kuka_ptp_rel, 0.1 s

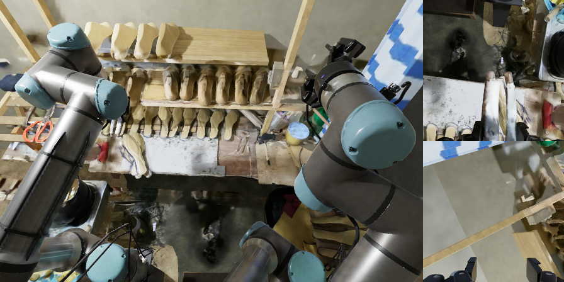R joints 54 -136 100 -121 -61 -75, 372 -252 689, 93 -8 -35, -28 47 -84, 59. L joints 72 -105 89 -77 -89 -23, 406 309 425, 6 -1 -100, -9 100 -1, 43. Camera -91 -33 1047, 56 4 -83, 4 -100 -1

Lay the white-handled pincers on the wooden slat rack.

R: GRIP(59.5)
L: PTP_REL {A1 1.33, A2 -1.13, A3 0.16, A4 0.89, A5 0.00, A6 2.13}
L: GRIP(2.8)
